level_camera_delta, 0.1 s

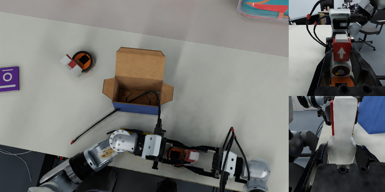R 119 859 52, -96 17 20, 21 2 98, 42. L 105 818 55, 98 5 -19, -19 0 -98, 26. Camera 899, 0 97 25, 100 0 0

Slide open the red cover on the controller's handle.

R501504497496499500486 L501466498501501496494
